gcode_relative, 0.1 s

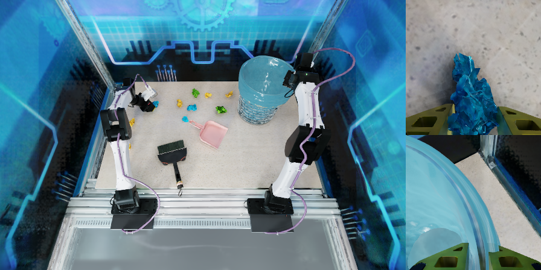R 508 -426 273, 63 -30 -71, -49 -87 -6, 9. L 569 298 24, 34 -45 -83, -77 -64 3, 29. Camera -171 -9 967, 50 1 -87, 0 -100 -1

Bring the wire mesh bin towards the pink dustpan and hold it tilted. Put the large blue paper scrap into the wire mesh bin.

T1 G91 G1 X-6.5 Y1.5 Z5.6 A-0.2 B-0.6 C0.8 S0.0
T2 G91 G1 X-7.8 Y-2.5 Z5.4 A-0.2 B0.4 C0.0 S25.1
